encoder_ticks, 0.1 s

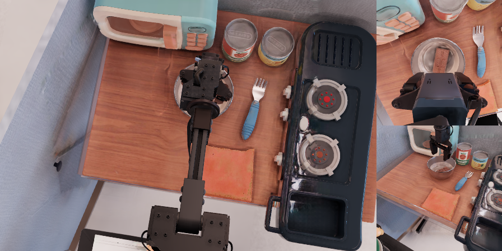R joints 1 22 -1 1 65 18, 377 6 98, 6 1 -100, -31 -95 -3, 51. Camera 147 4 992, 17 3 -98, 14 -99 0
2061,2301,2038,2056,2786,2252,51

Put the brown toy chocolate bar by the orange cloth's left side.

2059,2336,2015,2051,2791,2285,51
